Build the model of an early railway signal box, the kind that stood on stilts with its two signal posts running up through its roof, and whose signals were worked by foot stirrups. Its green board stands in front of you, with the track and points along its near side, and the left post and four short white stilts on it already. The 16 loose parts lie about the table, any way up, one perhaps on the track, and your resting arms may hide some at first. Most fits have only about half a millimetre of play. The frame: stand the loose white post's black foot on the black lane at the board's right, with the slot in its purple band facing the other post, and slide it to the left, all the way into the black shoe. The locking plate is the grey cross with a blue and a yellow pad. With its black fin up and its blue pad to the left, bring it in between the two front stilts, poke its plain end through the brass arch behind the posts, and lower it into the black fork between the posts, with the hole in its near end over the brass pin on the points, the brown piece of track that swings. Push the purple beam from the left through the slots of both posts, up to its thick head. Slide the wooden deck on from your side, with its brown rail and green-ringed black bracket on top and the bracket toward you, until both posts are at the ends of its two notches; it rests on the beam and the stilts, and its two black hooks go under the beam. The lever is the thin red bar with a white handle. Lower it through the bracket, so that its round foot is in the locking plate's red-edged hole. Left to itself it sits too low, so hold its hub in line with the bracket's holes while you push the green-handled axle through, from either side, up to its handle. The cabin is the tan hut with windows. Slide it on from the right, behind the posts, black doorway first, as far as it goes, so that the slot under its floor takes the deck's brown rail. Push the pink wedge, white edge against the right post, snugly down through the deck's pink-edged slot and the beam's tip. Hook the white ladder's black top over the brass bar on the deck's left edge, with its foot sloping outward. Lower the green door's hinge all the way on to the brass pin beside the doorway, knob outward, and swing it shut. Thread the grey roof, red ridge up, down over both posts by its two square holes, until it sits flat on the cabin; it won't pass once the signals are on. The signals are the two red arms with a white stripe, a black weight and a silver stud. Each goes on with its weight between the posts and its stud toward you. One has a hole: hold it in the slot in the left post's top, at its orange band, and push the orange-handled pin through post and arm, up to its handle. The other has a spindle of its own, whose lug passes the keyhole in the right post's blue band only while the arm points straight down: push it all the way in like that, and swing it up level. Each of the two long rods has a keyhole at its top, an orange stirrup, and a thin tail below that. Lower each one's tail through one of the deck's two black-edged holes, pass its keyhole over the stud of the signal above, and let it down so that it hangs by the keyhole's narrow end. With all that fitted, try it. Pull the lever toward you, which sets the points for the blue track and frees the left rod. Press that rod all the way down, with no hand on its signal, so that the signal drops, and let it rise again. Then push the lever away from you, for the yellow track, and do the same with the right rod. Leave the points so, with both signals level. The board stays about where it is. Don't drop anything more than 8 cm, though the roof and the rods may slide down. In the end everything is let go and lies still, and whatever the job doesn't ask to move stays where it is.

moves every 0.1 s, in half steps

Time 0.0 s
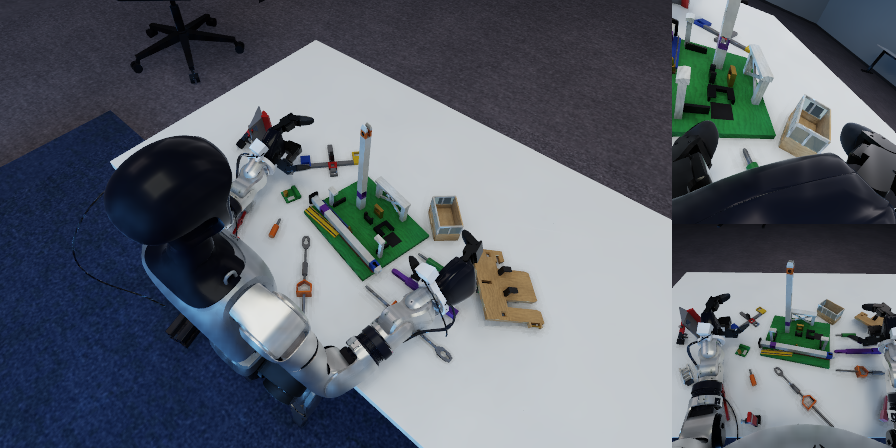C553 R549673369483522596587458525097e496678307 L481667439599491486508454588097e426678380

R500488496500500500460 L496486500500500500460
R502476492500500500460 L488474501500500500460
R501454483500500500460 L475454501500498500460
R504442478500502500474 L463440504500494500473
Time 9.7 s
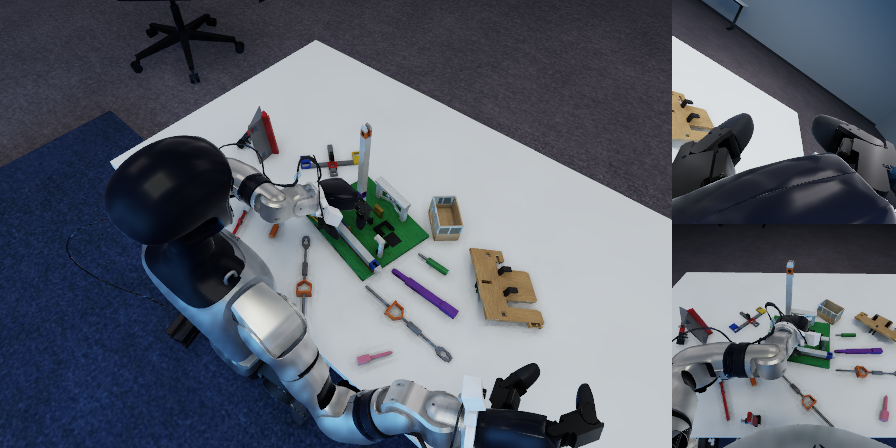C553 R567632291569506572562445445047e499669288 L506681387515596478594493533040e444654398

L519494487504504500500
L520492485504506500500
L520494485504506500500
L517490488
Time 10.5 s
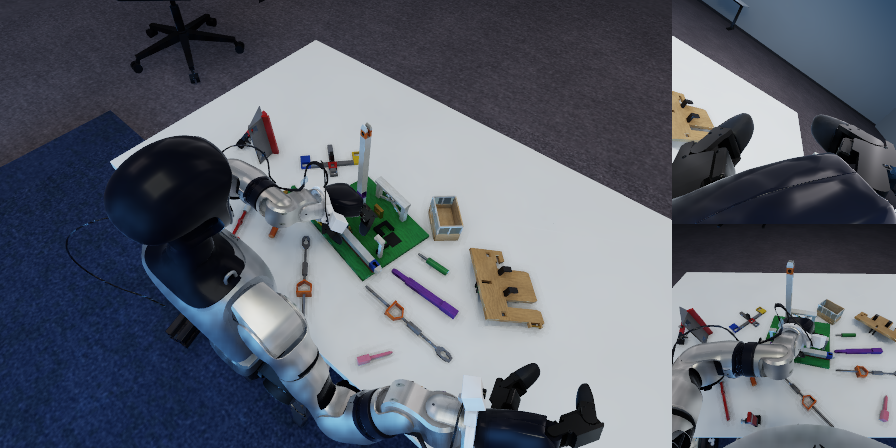C553 R567632291569506572562445445047e499669288 L508683384512597479595495530040e447653397

L512484494
L508488497
L507492499
L504494502
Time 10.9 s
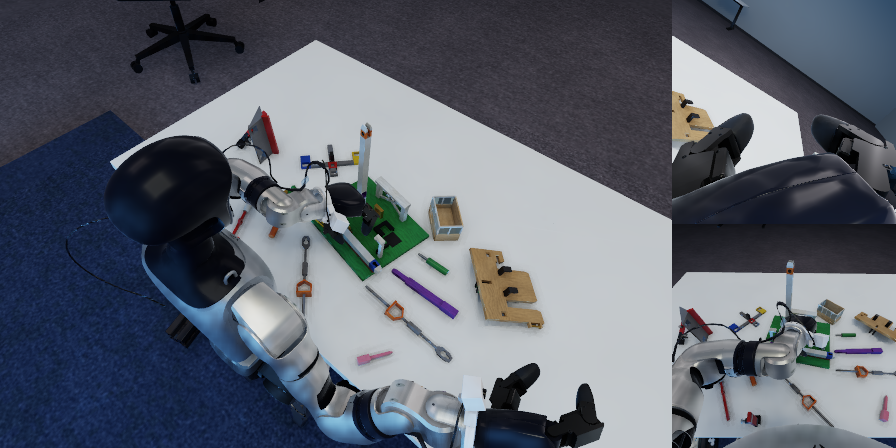C553 R567632291569506572562445445047e499669288 L509682384513597480596494529040e447653397

L504496502
hold
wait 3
L504510497
L505518494502500501500
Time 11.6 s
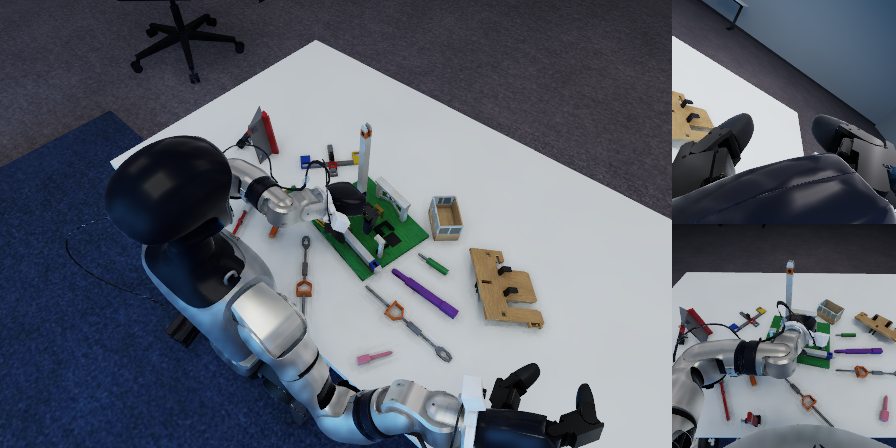C553 R567632291569506572562445445047e499669288 L509682384514597480595493529040e448653397

L505524494
L503526495
L499524497
L499522497
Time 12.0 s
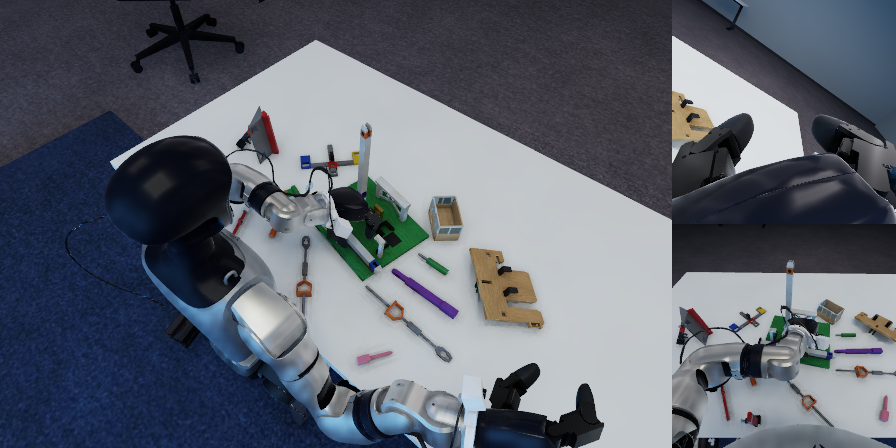C553 R567632291569506572562445445047e499669288 L510685383514597481595493530040e448655395

L500522496
L500522496
L498520495
L497514496
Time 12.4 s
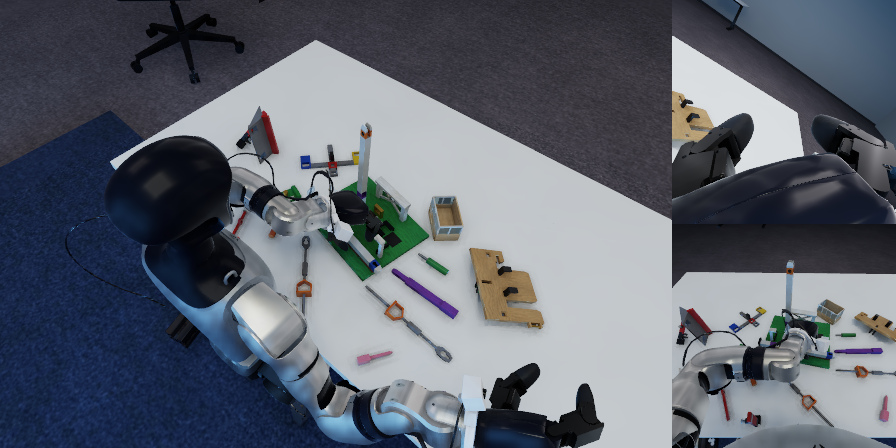C553 R567632291569506572562445445047e499669288 L511687383514597481595492530040e448656394

L497510496
L497508496
L497506496
L497506496
L497506496
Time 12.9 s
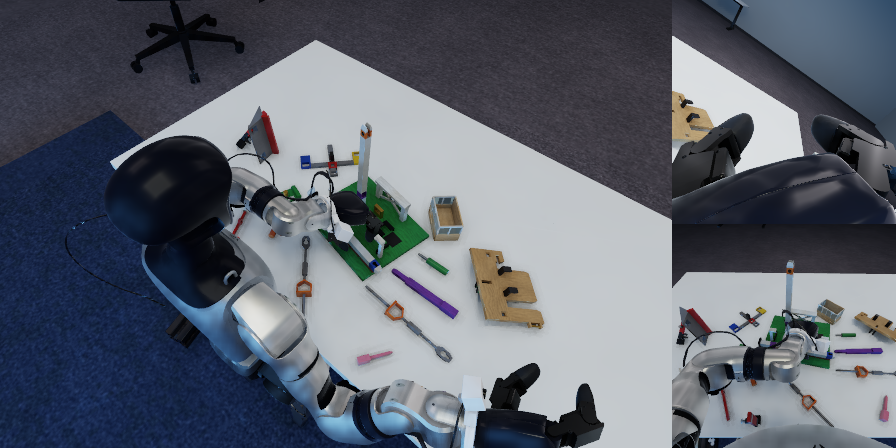C553 R567632291569506572562445445047e499669288 L511687383513597481595493529040e448656394

L496506498
L496504498
hold
hold
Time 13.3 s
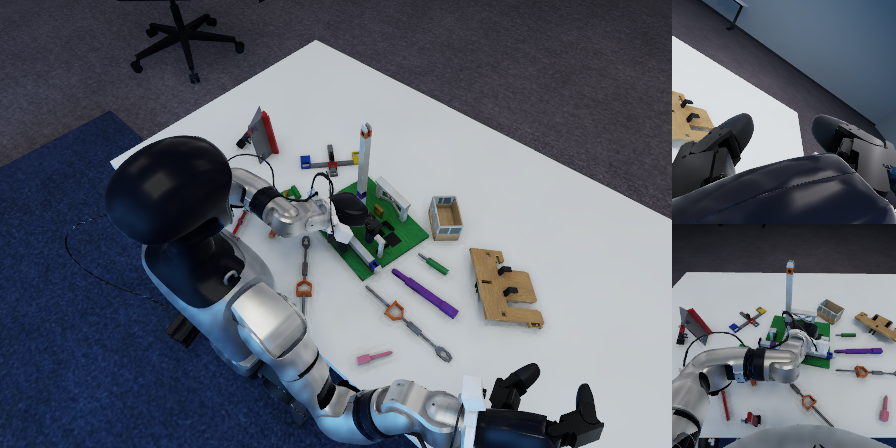C553 R567632291569506572562445445047e499669288 L510688382513597481595493529040e448656394

L500500500499500502462
L500500500499500502462
L500500500499498502476
L500500500500498500487
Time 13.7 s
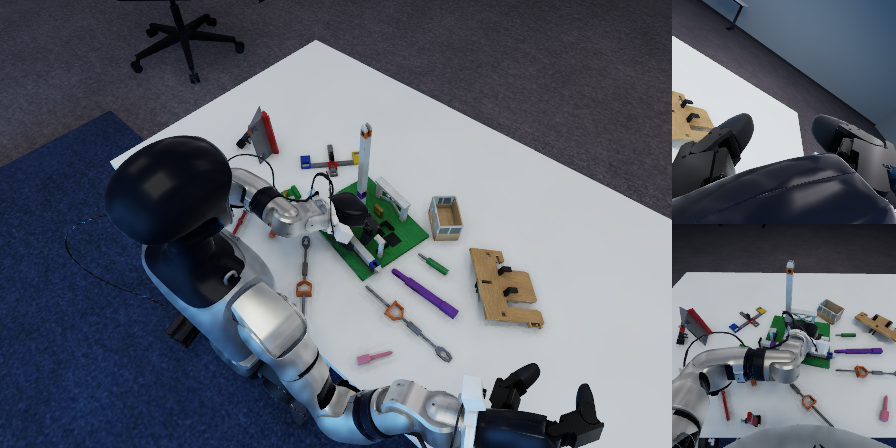C553 R567632291569506572562445445047e499669288 L510688382513597481595493529017e448656394

L499500502500500500487
L500500500500500500487
hold
hold
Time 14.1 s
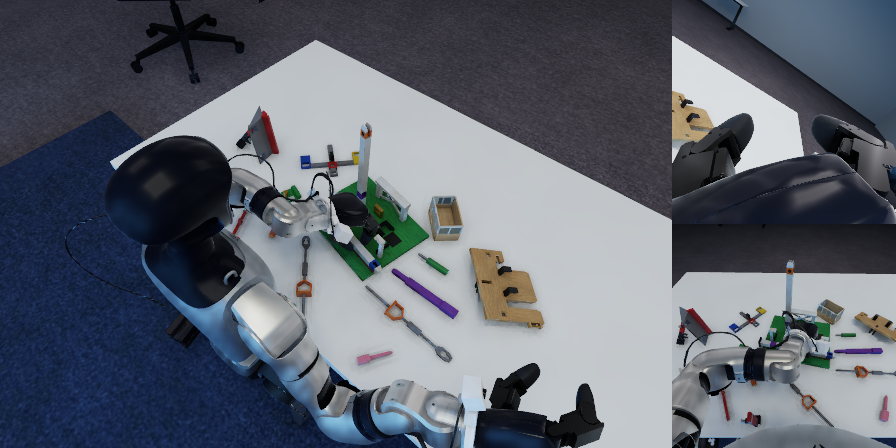C553 R567632291569506572562445445047e499669288 L510688382513597481595493529017e449656394

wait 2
L500480500
L500460500
L501444498
L500442500
